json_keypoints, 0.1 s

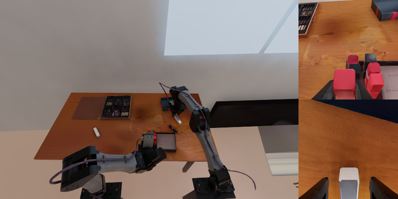R 475 -183 31, -9 -2 -100, 34 -94 -1, 40. L 232 47 136, 91 -5 -41, -7 -100 -3, 19. Camera -116 54 884, 66 -3 -75, -5 -100 0
{"right": {"points": [485.5, -180.5, 150.1, 465.0, -154.4, 30.9, 485.5, -211.0, 30.2]}, "left": {"points": [122.6, 53.6, 185.2, 230.3, 27.8, 135.0, 233.1, 66.7, 136.2]}}

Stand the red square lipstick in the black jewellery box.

{"right": {"points": [482.5, -180.0, 141.1, 458.8, -155.9, 22.1, 479.8, -212.5, 21.8]}, "left": {"points": [129.8, 44.8, 160.3, 237.7, 23.6, 111.4, 239.7, 43.5, 111.2]}}
